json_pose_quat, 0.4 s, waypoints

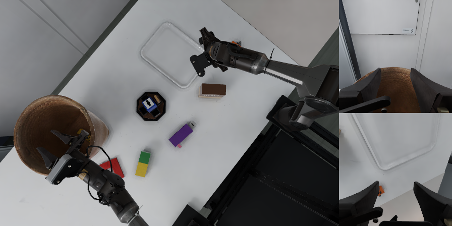R 410 -283 135, 29 -30 -91, 90 -24 37, 71. L 579 287 313, 100 6 1, 6 -100 -1, 59. Camera 335 44 938, 5 -6 -100, -77 -64 0
{"right": {"position": [0.410, -0.283, 0.135], "rotation": [0.210, 0.788, 0.578, 0.031], "gripper": 0.071}, "left": {"position": [0.579, 0.287, 0.313], "rotation": [0.025, -0.704, -0.015, -0.709], "gripper": 0.059}}

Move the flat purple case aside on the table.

{"right": {"position": [0.383, -0.113, 0.135], "rotation": [0.046, 0.786, 0.597, 0.155], "gripper": 0.070}, "left": {"rotation": [0.025, -0.705, -0.014, -0.709], "gripper": 0.060}}
